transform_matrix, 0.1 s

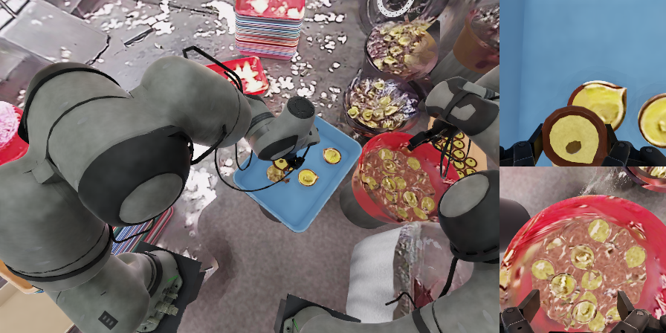R 678 -471 573, -1 -1 -100, 58 -82 0, 88. L 491 -22 509, 4 0 -100, -26 -97 -1, 67. Camera 118 -19 1309, 37 12 -92, 31 -95 0
right matrix: 0.818 0.575 -0.006 0.678 0.575 -0.818 -0.005 -0.471 -0.008 0.001 -1.000 0.573; gripper: 0.088
left matrix: 0.965 -0.259 0.038 0.491 -0.259 -0.966 0.003 -0.022 0.036 -0.012 -0.999 0.509; gripper: 0.067

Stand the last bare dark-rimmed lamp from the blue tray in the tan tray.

right matrix: 0.817 0.576 -0.006 0.677 0.576 -0.817 0.002 -0.470 -0.003 -0.005 -1.000 0.571
left matrix: 0.965 -0.259 0.038 0.492 -0.259 -0.966 0.003 -0.023 0.036 -0.013 -0.999 0.517; gripper: 0.026
